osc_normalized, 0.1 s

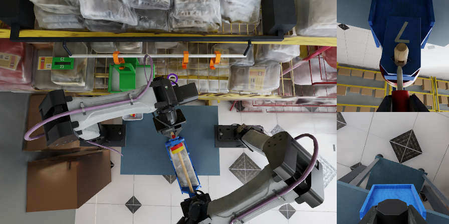R -264 -102 102, -22 -9 -97, -33 94 -1, 22. L -7 -11 149, -62 -17 -77, 34 -94 -6, 13. Camera 0 -4 775, 13 2 -99, 1 -100 -2

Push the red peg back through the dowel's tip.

[0.000, 0.000, 0.000, 0.000, 0.000, 0.000, 0.55, 0.000, -0.002, -0.013, 0.017, 0.004, -0.002, 1.00]
